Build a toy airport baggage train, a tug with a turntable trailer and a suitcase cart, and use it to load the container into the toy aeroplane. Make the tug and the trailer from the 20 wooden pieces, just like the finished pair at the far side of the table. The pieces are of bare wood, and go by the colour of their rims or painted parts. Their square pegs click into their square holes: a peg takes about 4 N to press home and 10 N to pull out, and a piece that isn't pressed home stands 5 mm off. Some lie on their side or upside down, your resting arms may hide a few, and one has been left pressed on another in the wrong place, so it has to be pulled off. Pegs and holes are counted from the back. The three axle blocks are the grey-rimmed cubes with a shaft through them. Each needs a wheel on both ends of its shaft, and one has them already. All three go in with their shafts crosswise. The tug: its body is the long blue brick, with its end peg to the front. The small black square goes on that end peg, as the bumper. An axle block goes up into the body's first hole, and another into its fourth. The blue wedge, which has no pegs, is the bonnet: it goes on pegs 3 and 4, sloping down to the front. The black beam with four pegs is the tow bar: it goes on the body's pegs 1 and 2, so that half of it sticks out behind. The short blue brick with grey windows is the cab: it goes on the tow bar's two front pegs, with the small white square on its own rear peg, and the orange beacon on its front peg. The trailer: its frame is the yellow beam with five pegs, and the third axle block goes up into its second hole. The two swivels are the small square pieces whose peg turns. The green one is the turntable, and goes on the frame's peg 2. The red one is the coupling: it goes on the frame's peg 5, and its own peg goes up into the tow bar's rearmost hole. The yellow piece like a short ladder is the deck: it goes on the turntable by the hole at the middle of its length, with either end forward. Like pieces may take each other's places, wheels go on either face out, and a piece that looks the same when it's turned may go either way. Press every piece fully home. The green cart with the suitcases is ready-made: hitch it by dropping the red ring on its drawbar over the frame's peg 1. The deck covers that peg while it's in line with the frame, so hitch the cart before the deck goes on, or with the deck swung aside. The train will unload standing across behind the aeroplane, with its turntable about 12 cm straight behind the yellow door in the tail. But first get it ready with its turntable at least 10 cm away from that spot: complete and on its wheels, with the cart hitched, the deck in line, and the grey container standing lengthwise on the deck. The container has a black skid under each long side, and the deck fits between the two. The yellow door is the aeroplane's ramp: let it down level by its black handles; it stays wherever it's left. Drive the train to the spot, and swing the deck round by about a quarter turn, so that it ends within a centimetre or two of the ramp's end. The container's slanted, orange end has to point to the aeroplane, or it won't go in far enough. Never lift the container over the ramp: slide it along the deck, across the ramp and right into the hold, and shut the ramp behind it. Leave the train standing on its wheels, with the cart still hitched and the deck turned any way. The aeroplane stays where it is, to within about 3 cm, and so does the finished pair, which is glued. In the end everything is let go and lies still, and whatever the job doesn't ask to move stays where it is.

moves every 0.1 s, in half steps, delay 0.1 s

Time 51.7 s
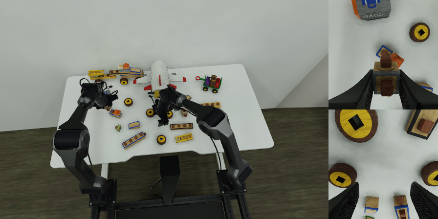C561 R490737369474596492537502407071 L424717380503597526596490527031

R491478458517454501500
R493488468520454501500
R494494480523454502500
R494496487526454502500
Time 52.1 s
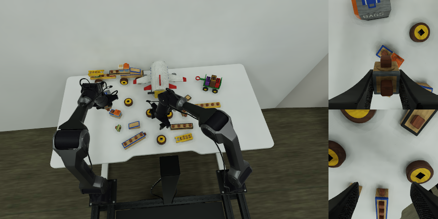C561 R489734362476597492559508419071 L424717380503597526596490527031

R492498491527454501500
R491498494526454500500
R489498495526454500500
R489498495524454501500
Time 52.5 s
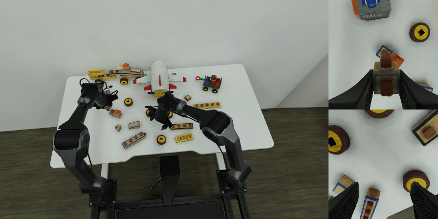C561 R489734361478597498577516438071 L424717380503597526596490527031

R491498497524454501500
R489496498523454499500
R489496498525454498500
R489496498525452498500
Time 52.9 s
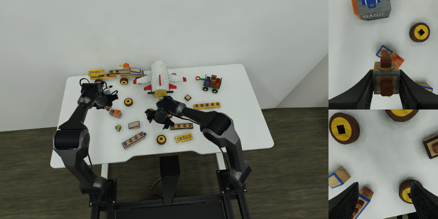C561 R488735361479598504590521462071 L424717380503597526596490527031

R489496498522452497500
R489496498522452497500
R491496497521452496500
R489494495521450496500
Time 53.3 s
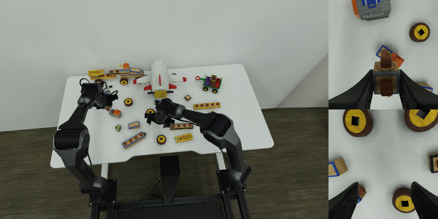C561 R488736361480598509597521489071 L424717380503597526596490527031

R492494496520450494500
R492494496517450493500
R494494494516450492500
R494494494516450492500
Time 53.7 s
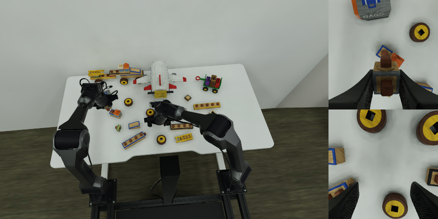C561 R488736360482598511597516517071 L424717380503597526596490527031

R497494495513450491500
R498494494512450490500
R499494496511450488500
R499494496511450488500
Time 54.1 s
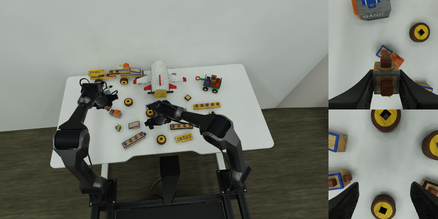C561 R489736360485598513588508547071 L424717380503597526596490527031

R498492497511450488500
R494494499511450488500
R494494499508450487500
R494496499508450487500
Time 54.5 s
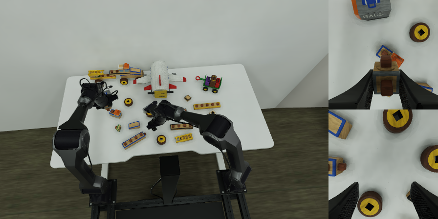C561 R490736360488598514575500566071 L424717380503597526596490527031

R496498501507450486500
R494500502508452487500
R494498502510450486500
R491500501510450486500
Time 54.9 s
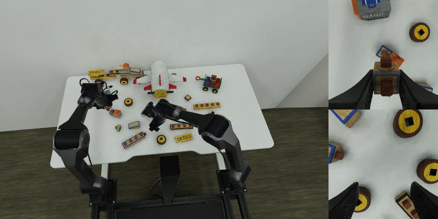C561 R491736361492599514554493584071 L424717380503597526596490527031

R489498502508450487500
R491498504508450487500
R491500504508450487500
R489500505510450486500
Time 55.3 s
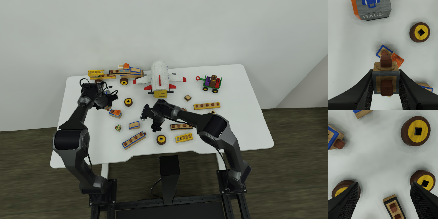C561 R491736362495599516529486595071 L424717380503597526596490527031

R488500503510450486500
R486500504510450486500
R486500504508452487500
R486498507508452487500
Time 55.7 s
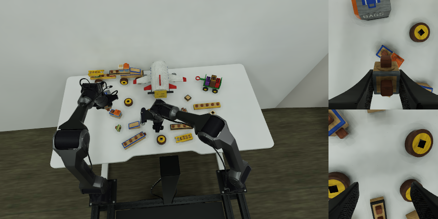C561 R491736364498598520501480598071 L424717380503597526596490527031

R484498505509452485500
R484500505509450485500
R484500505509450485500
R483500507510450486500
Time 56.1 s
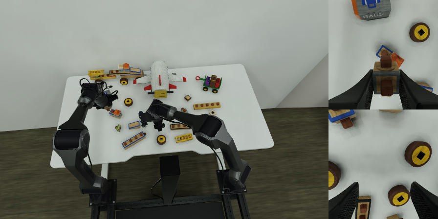C561 R490736366501597523473478594071 L424717380503597526596490527031

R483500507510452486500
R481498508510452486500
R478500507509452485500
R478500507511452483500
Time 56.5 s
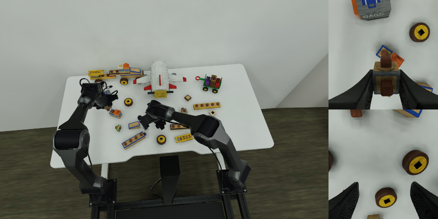C561 R489737368502596528448477582071 L424717380503597526596490527031

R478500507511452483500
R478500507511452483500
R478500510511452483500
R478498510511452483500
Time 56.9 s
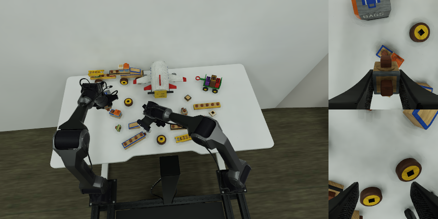C561 R487737371504594533426480564071 L424717380503597526596490527031

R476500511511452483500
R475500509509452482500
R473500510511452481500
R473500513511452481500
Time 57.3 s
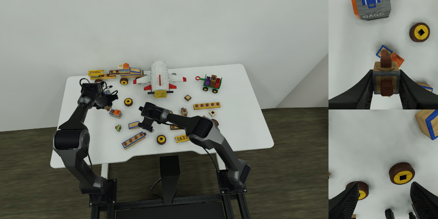C561 R485738374505592539410487542071 L424717380503597526596490527031

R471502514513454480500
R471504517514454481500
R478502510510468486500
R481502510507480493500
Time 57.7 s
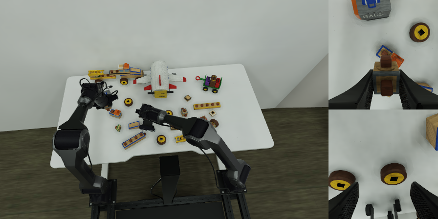C561 R483739377506589545402497519071 L424717380503597526596490527031

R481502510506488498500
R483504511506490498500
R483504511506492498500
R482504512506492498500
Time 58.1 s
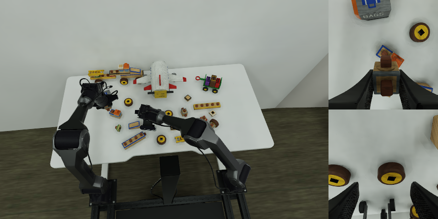C561 R482740380506588548401501512071 L424717380503597526596490527031

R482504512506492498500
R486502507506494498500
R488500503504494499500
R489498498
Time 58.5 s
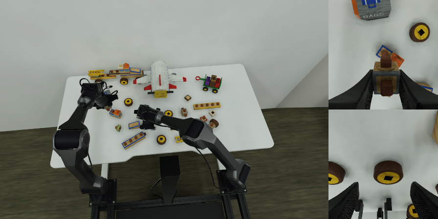C561 R481741382507586550401502510071 L424717380503597526596490527031

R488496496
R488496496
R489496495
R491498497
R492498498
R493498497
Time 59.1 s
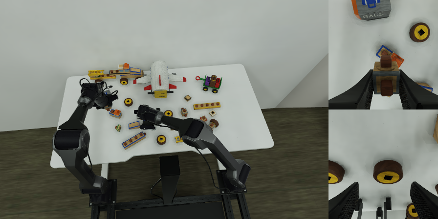C561 R481741382507586550400502509071 L424717380503597526596490527031

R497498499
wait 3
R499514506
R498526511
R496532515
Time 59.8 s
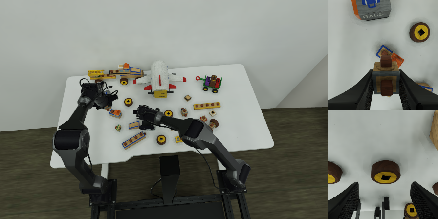C561 R480741382505586551400501508071 L424717380503597526596490527031

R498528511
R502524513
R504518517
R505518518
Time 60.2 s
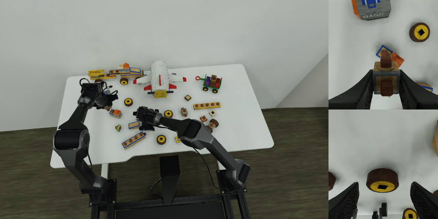C561 R479745382505586551400502507071 L424717380503597526596490527031

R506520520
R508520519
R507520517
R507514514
